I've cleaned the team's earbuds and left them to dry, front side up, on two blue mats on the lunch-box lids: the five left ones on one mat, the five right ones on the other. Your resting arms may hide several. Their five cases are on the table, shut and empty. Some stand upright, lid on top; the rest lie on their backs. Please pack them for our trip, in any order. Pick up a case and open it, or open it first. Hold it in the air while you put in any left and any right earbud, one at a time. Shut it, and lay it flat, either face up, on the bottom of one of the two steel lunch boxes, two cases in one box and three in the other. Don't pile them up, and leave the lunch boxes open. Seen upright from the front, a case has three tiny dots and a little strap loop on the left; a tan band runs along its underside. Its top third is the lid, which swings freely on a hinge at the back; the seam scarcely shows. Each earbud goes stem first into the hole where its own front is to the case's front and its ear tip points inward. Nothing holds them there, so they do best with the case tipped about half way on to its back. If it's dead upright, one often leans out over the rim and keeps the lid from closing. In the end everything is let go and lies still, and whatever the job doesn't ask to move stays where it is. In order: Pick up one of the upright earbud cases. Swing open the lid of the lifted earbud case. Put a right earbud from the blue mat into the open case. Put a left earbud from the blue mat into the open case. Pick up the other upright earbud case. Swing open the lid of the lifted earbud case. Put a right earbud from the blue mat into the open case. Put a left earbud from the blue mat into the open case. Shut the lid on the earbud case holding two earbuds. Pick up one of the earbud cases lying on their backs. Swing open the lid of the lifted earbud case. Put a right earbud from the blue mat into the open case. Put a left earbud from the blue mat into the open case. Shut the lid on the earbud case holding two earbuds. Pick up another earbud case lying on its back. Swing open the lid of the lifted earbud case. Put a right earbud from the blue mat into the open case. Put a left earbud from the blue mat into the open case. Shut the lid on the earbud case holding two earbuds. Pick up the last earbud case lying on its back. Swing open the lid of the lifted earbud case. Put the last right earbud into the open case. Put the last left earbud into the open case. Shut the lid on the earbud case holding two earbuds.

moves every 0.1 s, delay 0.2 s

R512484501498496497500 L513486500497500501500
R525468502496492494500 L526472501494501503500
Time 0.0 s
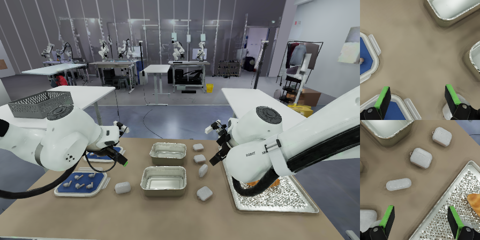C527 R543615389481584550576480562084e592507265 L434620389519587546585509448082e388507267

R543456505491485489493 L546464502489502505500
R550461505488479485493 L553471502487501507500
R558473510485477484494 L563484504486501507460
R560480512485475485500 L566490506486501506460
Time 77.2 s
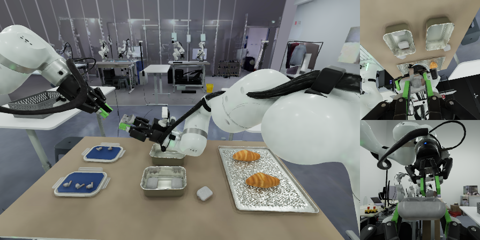C527 R443567384410457489488500599060e559526310 L435560387565576507502489599023e391507263

L546497494495494491490
L524500499498498497490
L507499501
L497499501
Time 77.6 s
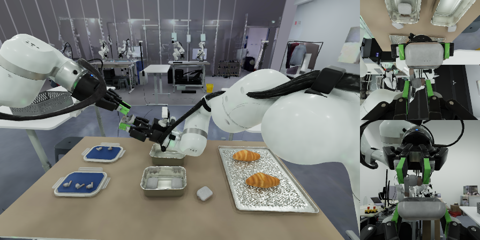C527 R443567384410457489488500599060e559526310 L456556382577563509487501599023e391508257

hold
hold
hold
hold
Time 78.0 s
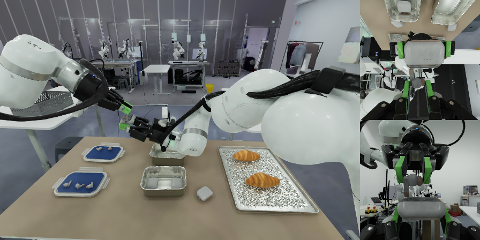C527 R443567384410457489488500599060e559526310 L456555383577563509487501599023e391508258

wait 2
L499504500
L499508500
L497510500
L496508500
L498506497
L500505495
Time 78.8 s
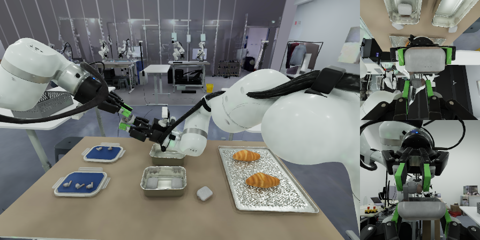C527 R443567384410457489488500599060e559526310 L455558382577563509487502599023e391508258

L499505496
L497505499
L496505500
L497504500
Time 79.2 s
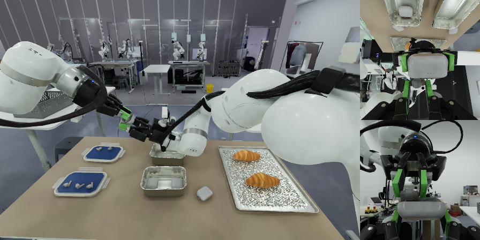C527 R443567384410457489488500599060e559526310 L455560381577563509487502599023e391508257

L499502501501499499514
L500501501501499499507
L496495500501500500507
L492490498
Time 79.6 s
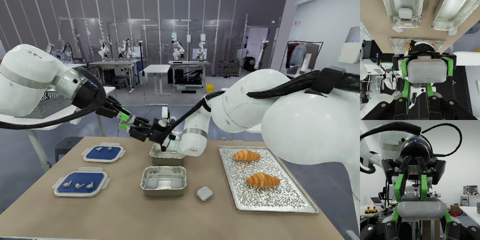C527 R443567384410457489488500599060e559526310 L454562382577563509487501599026e391508257

L473489495503504507500
L457492492506508513500
L445506488510514522500
L444522486513519528500
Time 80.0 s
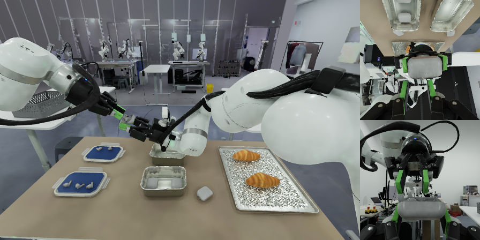C527 R443567384410457489488500599060e559526310 L446559381573567509491496600030e391508255

L452541486511522531500
L458549486510524531500
L465557487507525531506
L469559489505526530506
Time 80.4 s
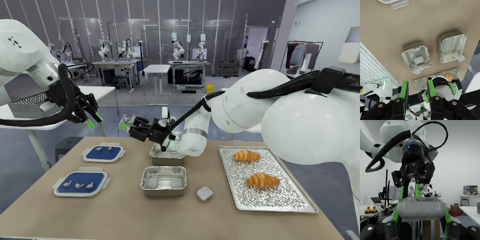C527 R443567384410457489488500599060e559526310 L424570375543590504526483595030e391509253

L476561489503527524500
L479563492502527518500
L482565493502527509500
L486565494502527503500
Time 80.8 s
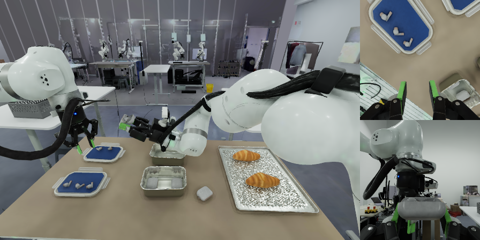C527 R443567384410457489488500599060e559526310 L411595370505600500566496575036e392509253

L491564495501521500500
L493562496501516500500e501497524
L498540499501509500500e503498519
L499520501
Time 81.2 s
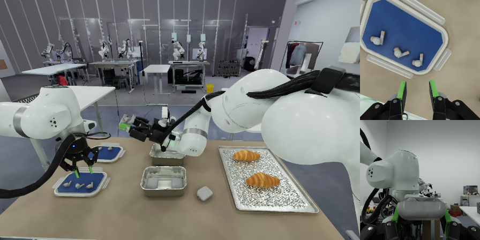C527 R443567384410457489488500599060e559526310 L406622367499600500588500548036e391508258

hold
hold
hold
hold
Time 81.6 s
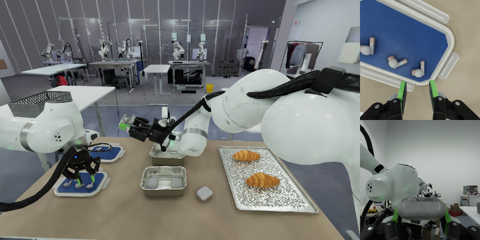C527 R443567384410457489488500599060e559526310 L405630367499600501590500544036e392507263

L501511499
L501521499
L501524500
L501518502
L500507501
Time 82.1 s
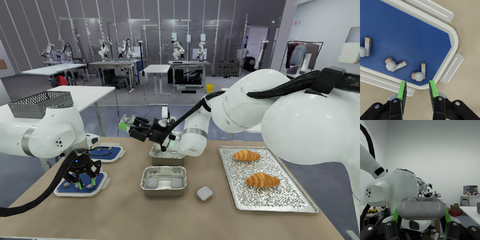C527 R443567384410457489488500599060e559526310 L405635366500600501590500544036e392507266

L500503500
L500500500500501500463
L500500500500501500463
L499498500500500500466
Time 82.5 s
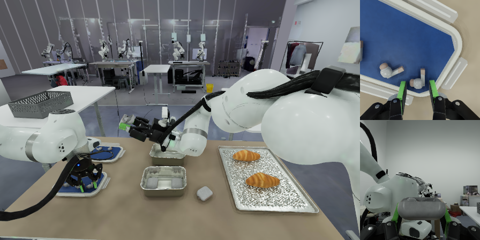C527 R443567384410457489488500599060e559526310 L406639366500600501590500544035e392507269

L499497500500499500475
L501474501500496497476
L503453501500492494476
L507434503500485488477
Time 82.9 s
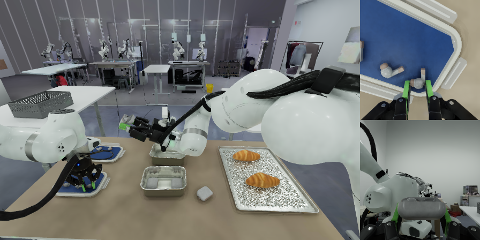C527 R443567384410457489488500599060e559526310 L406637367500600502589499545023e392507267

L511435504499480484490
L516437509497478481490
L519437511495477481490
L523437512493477480490
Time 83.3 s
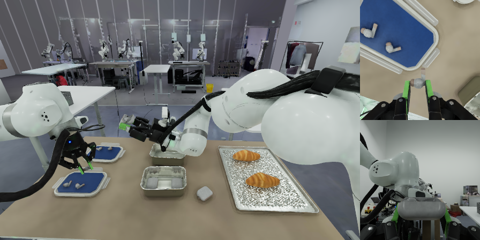C527 R443567384410457489488500599060e559526310 L409612369518598504574484566023e390508254

L524439513492477480490
L528441514491478480490
L531442516490479481490
L536446517488480480490
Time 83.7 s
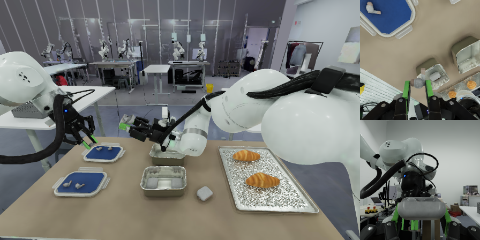C527 R443567384410457489488500599060e559526310 L417589374541591506544474586023e389509252

L539448518486481479490
L547457518486483480490
L552463519486484481490
L556479516489488486490
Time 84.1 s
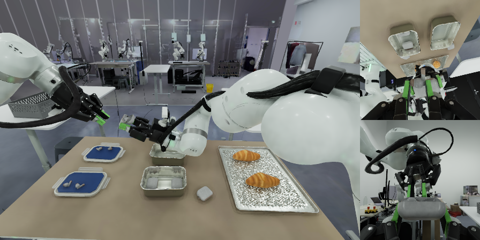C527 R443567384410457489488500599060e559526310 L434564382566574509504485599023e389508257

L554491515493493491490
L532498508497497496490
L509498504
L494497500
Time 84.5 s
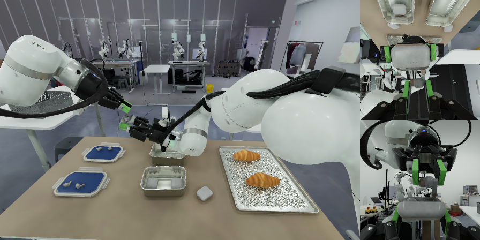C527 R443567384410457489488500599060e559526310 L456556388577563510487500599023e389507262

L498498498
L501500499
hold
hold
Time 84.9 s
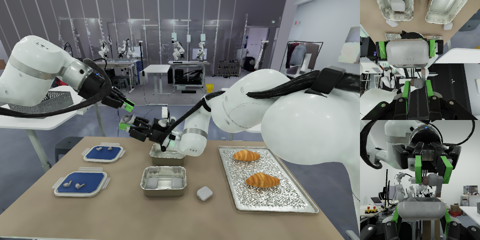C527 R443567384410457489488500599060e559526310 L457556388578562510487501599023e390507263

L497504499
L495508498
L494509498
L495506499
L497505502
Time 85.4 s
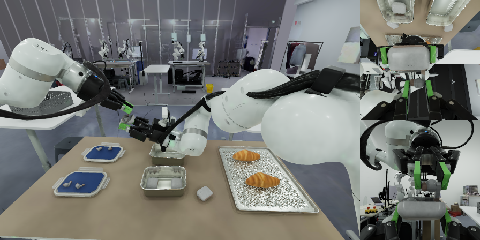C527 R443567384410457489488500599060e559526310 L455558388577563510487501599023e389507263

L499505505
L499505504
L497505502
L497503500
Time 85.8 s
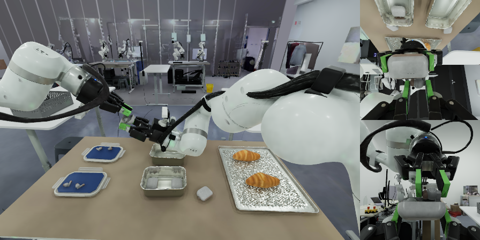C527 R443567384410457489488500599060e559526310 L454560388577563510487501599023e389507263

L498501500
L499499500501499500514
L499499500501499500507
L501498500500499500507
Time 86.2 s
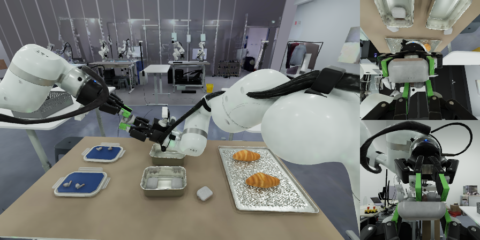C527 R443567384410457489488500599060e559526310 L453561388577563510487501599023e389507264

L504497500
L504498496500500500533
L503500492500500500533
L501503490500500500530
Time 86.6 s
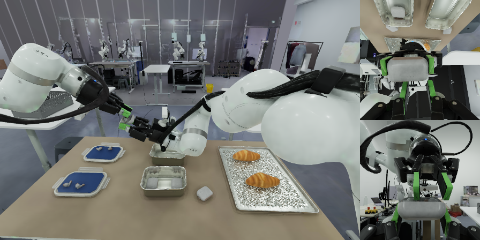C527 R443566384410457489488500599060e559526310 L454561388577563510486500599031e389507263

L500505492500500499522
L499506497500500499513
L498507499500500500505
L499503500500499500488
